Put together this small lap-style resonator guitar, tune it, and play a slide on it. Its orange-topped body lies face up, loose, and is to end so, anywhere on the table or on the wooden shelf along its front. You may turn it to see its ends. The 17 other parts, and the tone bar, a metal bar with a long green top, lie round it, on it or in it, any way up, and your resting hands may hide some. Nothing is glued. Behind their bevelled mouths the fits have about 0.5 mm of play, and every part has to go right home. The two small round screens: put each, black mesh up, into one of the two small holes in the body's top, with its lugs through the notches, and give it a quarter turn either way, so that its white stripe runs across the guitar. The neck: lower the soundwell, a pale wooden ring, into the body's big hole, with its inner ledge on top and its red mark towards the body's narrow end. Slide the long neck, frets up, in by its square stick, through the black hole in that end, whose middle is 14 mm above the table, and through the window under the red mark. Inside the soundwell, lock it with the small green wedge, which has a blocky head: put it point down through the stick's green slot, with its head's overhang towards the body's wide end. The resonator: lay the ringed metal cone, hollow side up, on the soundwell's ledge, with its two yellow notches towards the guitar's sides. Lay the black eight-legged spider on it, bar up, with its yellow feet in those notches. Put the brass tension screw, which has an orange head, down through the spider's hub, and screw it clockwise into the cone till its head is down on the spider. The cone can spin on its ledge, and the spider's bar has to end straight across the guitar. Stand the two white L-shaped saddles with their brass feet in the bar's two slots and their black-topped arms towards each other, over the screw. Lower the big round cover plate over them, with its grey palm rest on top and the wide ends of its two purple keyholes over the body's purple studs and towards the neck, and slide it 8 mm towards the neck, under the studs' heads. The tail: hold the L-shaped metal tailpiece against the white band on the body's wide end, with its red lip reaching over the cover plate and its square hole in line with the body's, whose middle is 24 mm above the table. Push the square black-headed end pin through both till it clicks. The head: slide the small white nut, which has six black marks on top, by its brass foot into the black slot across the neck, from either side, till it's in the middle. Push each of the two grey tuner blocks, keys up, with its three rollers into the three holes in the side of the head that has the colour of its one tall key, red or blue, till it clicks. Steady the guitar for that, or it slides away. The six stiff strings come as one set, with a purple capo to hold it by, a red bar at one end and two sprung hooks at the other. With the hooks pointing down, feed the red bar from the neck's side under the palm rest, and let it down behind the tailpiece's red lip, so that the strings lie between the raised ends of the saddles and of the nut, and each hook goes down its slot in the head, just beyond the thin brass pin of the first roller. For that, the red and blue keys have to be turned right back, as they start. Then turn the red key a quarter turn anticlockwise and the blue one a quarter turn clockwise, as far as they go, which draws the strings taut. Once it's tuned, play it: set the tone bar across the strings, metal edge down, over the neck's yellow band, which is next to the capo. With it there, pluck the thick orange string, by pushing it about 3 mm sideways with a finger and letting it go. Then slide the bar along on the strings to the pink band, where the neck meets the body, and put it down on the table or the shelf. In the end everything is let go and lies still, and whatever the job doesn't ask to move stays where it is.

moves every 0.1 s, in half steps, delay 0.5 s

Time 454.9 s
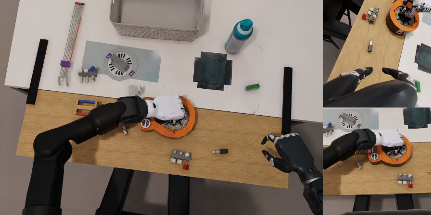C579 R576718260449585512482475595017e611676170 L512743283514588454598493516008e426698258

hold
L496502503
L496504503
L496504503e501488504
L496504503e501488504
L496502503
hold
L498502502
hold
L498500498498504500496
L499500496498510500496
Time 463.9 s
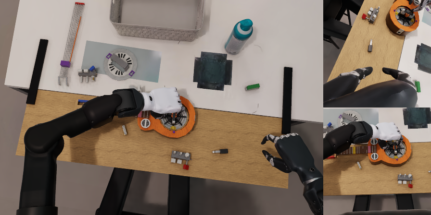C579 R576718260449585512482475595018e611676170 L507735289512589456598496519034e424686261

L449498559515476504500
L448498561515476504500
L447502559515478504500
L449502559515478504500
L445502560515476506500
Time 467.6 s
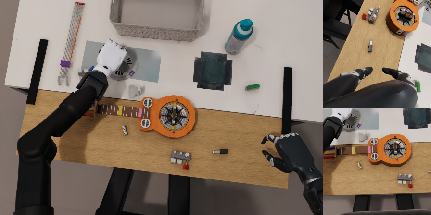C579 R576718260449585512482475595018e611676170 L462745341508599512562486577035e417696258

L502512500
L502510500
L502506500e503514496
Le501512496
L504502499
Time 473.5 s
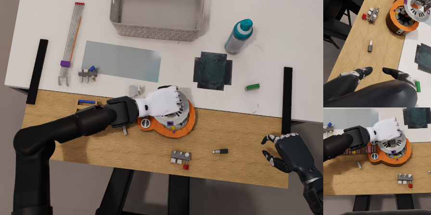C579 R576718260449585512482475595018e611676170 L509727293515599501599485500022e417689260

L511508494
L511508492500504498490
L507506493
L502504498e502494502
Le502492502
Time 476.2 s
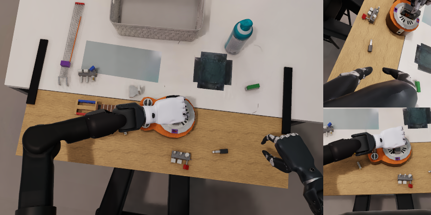C579 R576718260449585512482475595018e611676170 L514736288515599501599485491022e422688261

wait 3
L500502500
L498504500
L498506498
L500506498
L498506498
L500508498
L498510500
L498510500
L498506500e502492502
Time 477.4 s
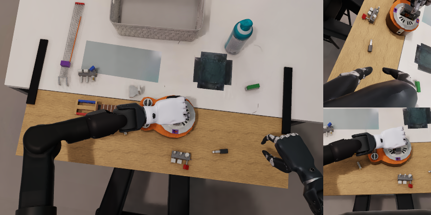C579 R576718260449585512482475595018e611676170 L514736288515599501598485491022e422689261

L500506500e502492502
L498506500
L500504500
L500504500
L500504500
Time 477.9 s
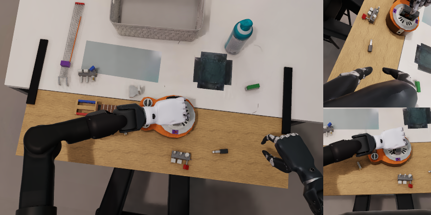C579 R576718260449585512482475595018e611676170 L514737287516599501598484491022e422689260

L500504500
hold
L498502498
L496498497
L494500497
L496502499
L497504496
L498502498
L498502498
L496502499
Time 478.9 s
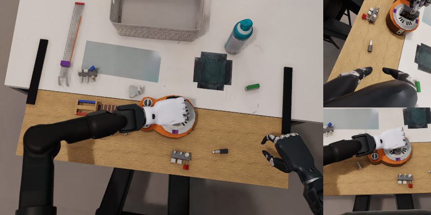C579 R576718260449585512482475595019e611676170 L514737287516599501598484491022e422688261

L496502499
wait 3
L500500500
L499500504
L498502502
L498506500500502502490
L498506500
L498504500
L498504500
L498504500
L498504500
L498504500
L498504500
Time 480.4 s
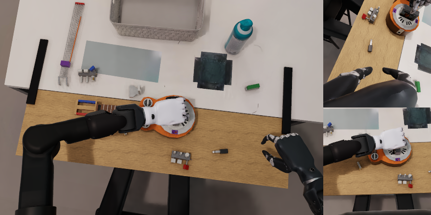C579 R576718260449585512482475595019e611676170 L514737287516599501598484491022e422688261

L498504500
L498504502
L498502500
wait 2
L500498502
L501498504
L500498502
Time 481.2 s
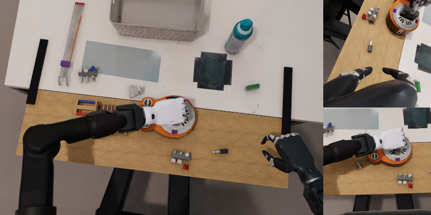C579 R576718260449585512482475595019e611676170 L514738287515599501598485490022e422688261

hold
L498498502
L497498504
L495498505
L496498501
L492500503
L490500503500498500490
L492500503
L496500503
L498500502
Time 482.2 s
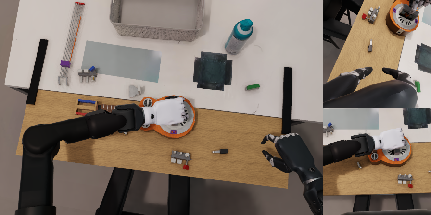C579 R576718260449585512482475595019e611676170 L513738287515599501598485490022e422688261

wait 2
L499500504
L498500502
hold
L498498502500500500519
L498500502500500500519
L498500500500500500514
hold
L504500497
L504500497
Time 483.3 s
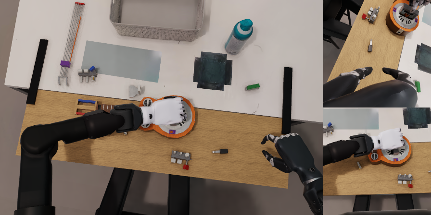C579 R576718260449585512482475595019e611676170 L512738288515599501598485491022e421688260

hold
L502492498
L500484498
L498466500
L498452500
L499460504
L500480502
L500494500
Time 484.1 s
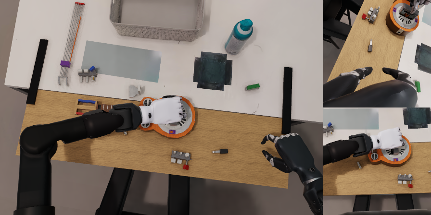C579 R576718260449585512482475595019e611676170 L511738288514599501599486491031e420688261

hold
hold
hold
hold
hold
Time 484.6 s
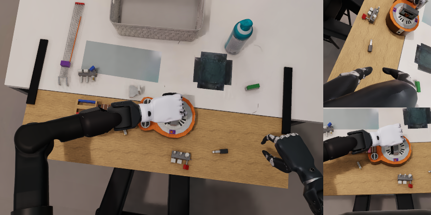C579 R576718260449585512482475595019e611676170 L511731289515599502599485491031e419684261

R474502516499502504519
R448506531495502509519
R438504534495498511512
R432504537497498510505 L476496499498492498500
R431506541497500510500 L453494498496486497500
R423510542496500513500 L436492500493480493500
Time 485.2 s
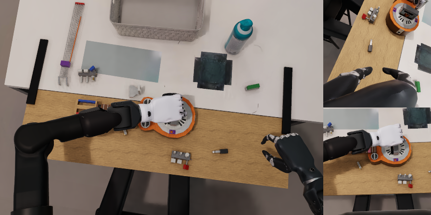C579 R577718261449585513483475595022e611677171 L511731288515599501599485491031e419684261

R443506530497498510500 L452496502495486495500
R443504530497498508500 L448496501495484495500
R440510534495500509500 L437492500493480493500
R427512540495500511500 L423488500491476491500
R443508528497498508500 L442494504495482495500
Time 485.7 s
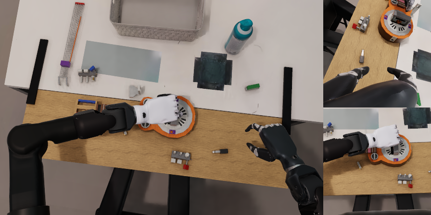C579 R564720269443582510487479597034e609685180 L506730287516599500599484497031e414684260

R443506530497498508500 L444494501495482495500
R440510536495500511500 L437492498493480493500
R429512542496500513500 L421490498491476493500
R445510527497498508500 L440496502494482497500
R445508527497498508500 L444494501495484495500
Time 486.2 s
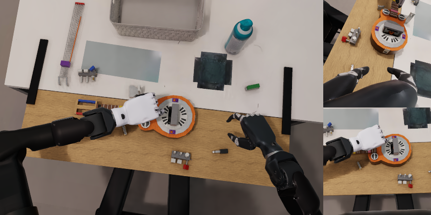C579 R551723276437578507489482598034e604694192 L492728288522598497597479512031e400684255

R440512534495500509500 L437490500493480493500e448516458
R429514540493500511500 L421490500491476493500e437516448
R443508526495498509500 L442496502493482495500
R445508527495500509500 L441498500493482495500
R440512534495502509500 L435492498493478493500
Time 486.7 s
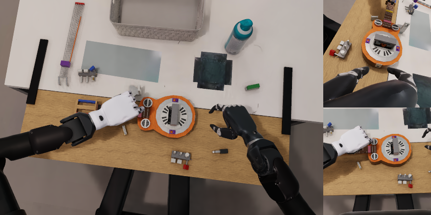C579 R539725283432573506491484598034e596700202 L478726287526596495593476528031e387684248

R429514540493502511500 L421490500493474491500
R443508526495502507500e390602524 L442494502495482495500
R445506527497504506500e384600521 L442494502495482495500e466506458
R423512526491506521500 L436490500493480493500e463506452
R411526528488500520500 L421492498491476493500
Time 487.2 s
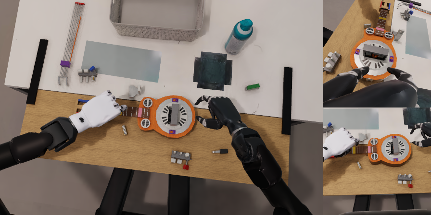C579 R527728291427568503493488599034e587706211 L464724286532594493586474543031e376685240

R438512522494498513500 L441498500496482497500
R445504527495500509500 L443496499496482497500
R442506536495502509500 L435490498493480493500
R429508540495502511500e415508531 L419488500493474493500
R443504526497500508500e426512520 L440492504496482497500
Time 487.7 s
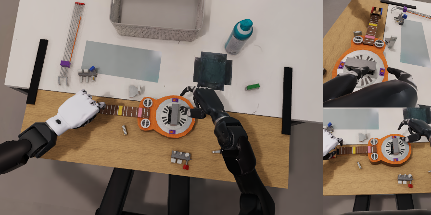C579 R514731299423564503496491600034e568719219 L449721286539592494576471558031e367684230

R438510520494500513500 L444494501496482497500e479494462
R441518524495500511500 L442492502495482495500e481492460
R447518527495502509500 L437496498495482495500
R453512522497500506500 L445498499496484497500
R468506516e455498510 L464498501496488499500
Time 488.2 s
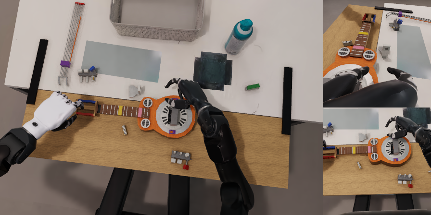C579 R502734307419558502499496600034e555721225 L434719286545589495565472571031e360680219

R473506512499500504500e460502505 L470496502498490498500
R472508504497500506500 L474496503498492498500
R474512501 L472498504500492498500
R482508502 L478498503500494498500
R484508504500500502500 L480498501498494498500
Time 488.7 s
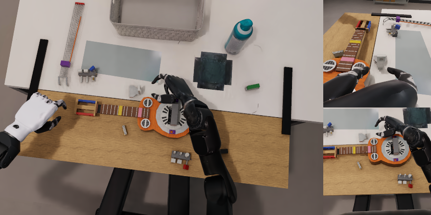C579 R492738312416554500500500600034e543721228 L422718285549587496554473580031e356677212

R484508504 L480498503500494498500
R486508504500500502500 L480496503500494500500
R486504504e474502499 L482498502
R492502503e478502499 L488498504
R490498497 L494500503
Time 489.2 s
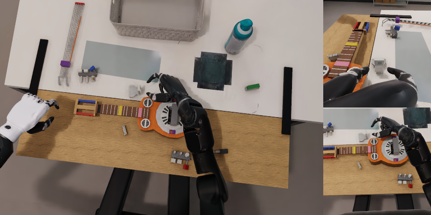C579 R488741313414551500500501600034e537721229 L417717285551586497549474583031e355675209

R492500497
hold
hold
hold
hold
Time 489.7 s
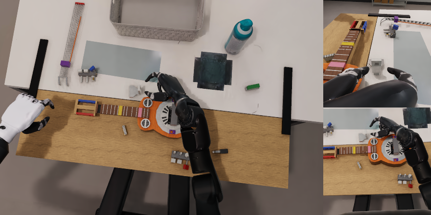C579 R486742314414551501501500600034e534721229 L414717285551586498547474584031e354673207

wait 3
R490504499500498502500
R482506498
R480508499
R482504500502498500500
R484504502
R486504504
R486504502
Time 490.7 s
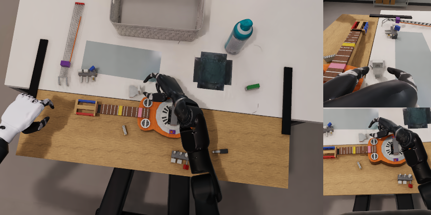C579 R484743314414550499500501600034e533721229 L414717285551586498547474584031e354673207

R488504502
R492504501
R496502503e486502498
Re488502500
R496498499
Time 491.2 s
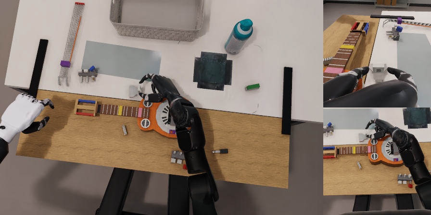C579 R481745313413550498499501600035e531721229 L414717285551586498547474584031e354673207

hold
hold
hold
R500500502500500500463
R500500500500500500463
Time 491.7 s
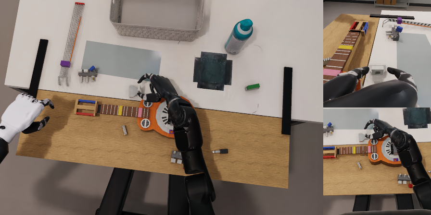C579 R479745314414550499499500600035e528721229 L414717285551586498547474584031e354673207

R500500500500500500485
R500500500500500500484
R500500500500500500484
R500492500
R500484500
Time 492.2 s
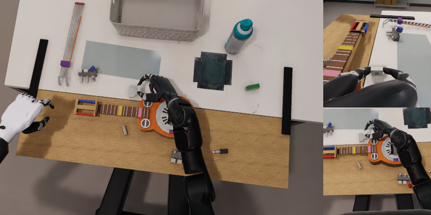C579 R479745314413550499499500600020e528721229 L414717285551586498547474584031e354673207

R500470502
R500460502
R500454502
R501450504
R503468504
R503484504e492496503
R504498501e492500499
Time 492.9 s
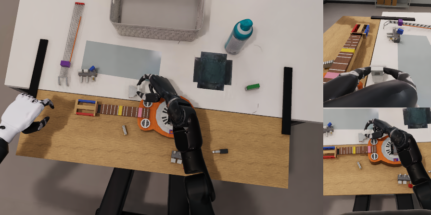C579 R479742313413550498498502600021e528721229 L414717285551586498547474584031e354673207

hold
R496498499
hold
hold
L522498499485504492496
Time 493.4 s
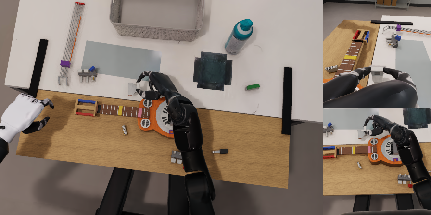C579 R479736314414550499499501600021e528720230 L414717285551586498547474584031e354673207

L544496498472510486500
L561488500470514484500
L565484504470516484500
R503476490508498501490 L565484504469516482500
R505452477517496504490e495526478 L565484504469516482500
R513452460527494507490e500548458 L565486502467514482500
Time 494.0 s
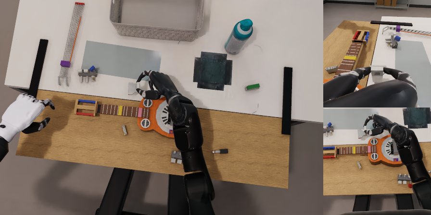C579 R479735314413550499499500600021e528720230 L416718285554584491547479586031e355674209

R515462446534492512490 L565488502468514484500
R518480435536492511490 L563490502468516484500
R522484437536492511490 L563490502467516482500
R522484439536492511490 L565490502467516482500
R524484440536494509490 L564492500468516484500
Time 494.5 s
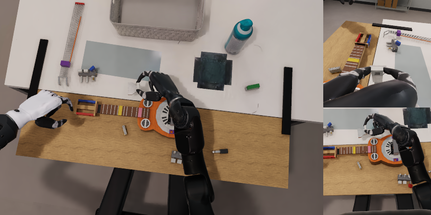C579 R480729311413549501496492600021e528723227 L430716284563568462554497584031e360678220

R524484438536494509490 L564492500468516484500
R524482438536492509490 L564492500467514482500
R522482439536492509490 L564494500467514482500
R522482441536492509490e556522450 L564496498466516484500
R522480441536492511490e566516453 L564494498466516484500
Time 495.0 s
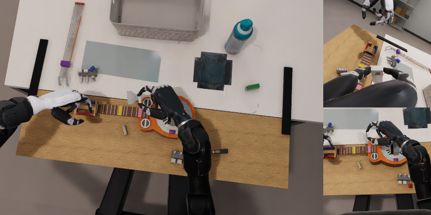C579 R482720296408539507489459591021e531735214 L444714283565543437565512575031e369683233

R524486440535492507490 L566494497465516482500
R524486438535492507490 L566494497465514482500
R522480437535492507490e643468479 L568496497465514482500e571512537
R524488436534492502490 L568496495465514482500e573510535
R527490444534492500490 L562498496468514486500
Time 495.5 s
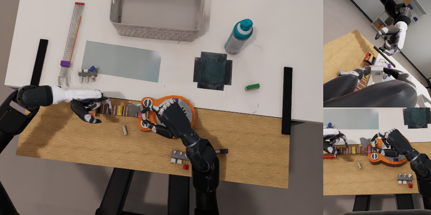C579 R486712282404527511489431571021e539742202 L458713283561513422575522562031e382689244

R518494465522494497490e591444516 L542498497481510490500
R514494470520494497490 L540496495483506492500
R514486472523494503490 L537494493479506491500
R510486470521492503490e548450524 L537494493479506491500
R510492485514496498490 L529498494485506494500e530496510
